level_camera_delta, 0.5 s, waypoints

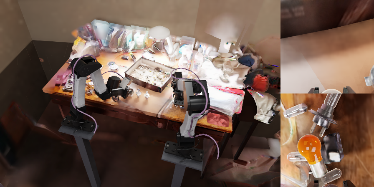R 252 961 945, 24 90 36, -26 42 -87, 16. L -67 992 1093, 66 44 61, 68 -1 -73, 16. Camera 1038, 0 68 73, 100 0 0

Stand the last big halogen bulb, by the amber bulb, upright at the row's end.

R501487503503500500493 L501498501500500500493
